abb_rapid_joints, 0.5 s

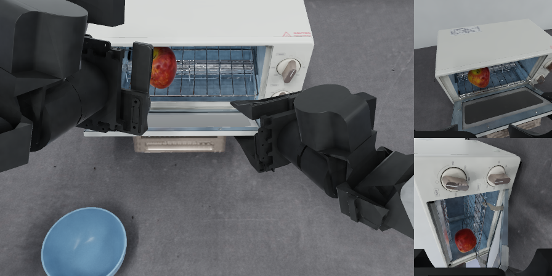R joints 38 82 36 19 16 102, 336 -45 143, 85 30 -44, -43 -9 -90, 49. L joints -36 70 62 -23 -17 -10, 317 117 215, 83 -25 -50, -29 -96 0, 74. Camera -26 17 594, 59 -3 -81, -4 -100 0
T_ROB_R: MoveAbsJ [38.2,81.6,35.6,19.0,16.5,101.8], vmax, fine, tool0;
T_ROB_R: g_MoveTo 49.0;
T_ROB_L: MoveAbsJ [-36.3,70.3,61.8,-22.9,-16.5,-9.8], vmax, fine, tool0;
T_ROB_L: g_MoveTo 74.0;

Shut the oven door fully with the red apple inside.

T_ROB_R: MoveAbsJ [28.3,90.2,64.1,-16.9,2.0,108.7], vmax, fine, tool0;
T_ROB_R: g_MoveTo 52.0;
